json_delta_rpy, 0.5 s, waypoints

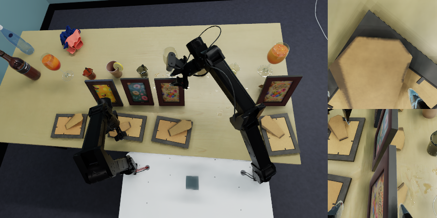R 385 91 204, -13 77 -62, 98 1 -19, 51. L 196 377 29, -4 4 -100, 85 52 -2, 82. Camera -14 11 943, 33 14 -93, 5 -99 -13

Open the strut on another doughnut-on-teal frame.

{"right": {"position": {"x": 8.1, "y": 0.3, "z": 27.6}, "rotation": {"roll": 3.4, "pitch": -3.5, "yaw": -0.1}}, "left": {"position": {"x": -0.1, "y": -0.1, "z": -2.4}, "rotation": {"roll": 0.1, "pitch": 0.0, "yaw": -0.1}}}
